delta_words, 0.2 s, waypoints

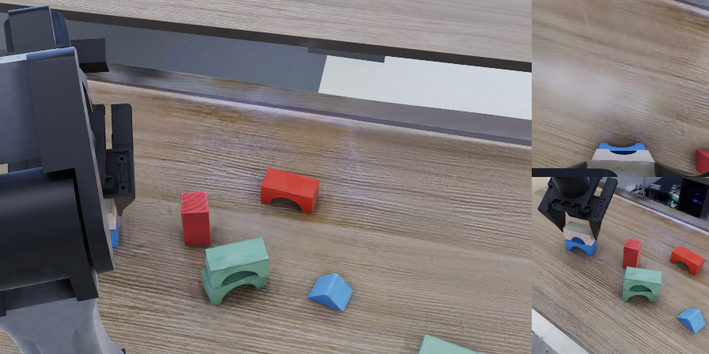R -195 713 567, -4 90 42, 100 0 9, 74. Camera 764, 0 76 65, 100 0 0

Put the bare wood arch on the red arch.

R right 1 near 1 tipaway 0 close 23
